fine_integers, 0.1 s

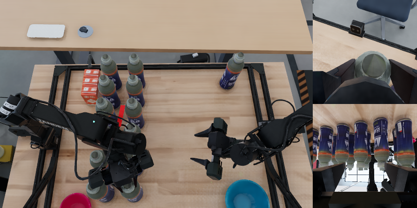R -81 -117 223, 19 83 -52, -97 23 1, 77. L -202 101 234, -62 -22 -76, -34 94 0, 39. Camera -293 4 1018, 42 1 -91, -1 -100 -1
-8056,-11686,22290,-13775,17502,7775,7675,-20153,10088,23411,4251,-23961,1546,3869

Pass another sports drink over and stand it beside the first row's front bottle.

-8056,-11685,22309,-13770,17501,7784,7732,-20227,10369,23330,4117,-23954,1449,0
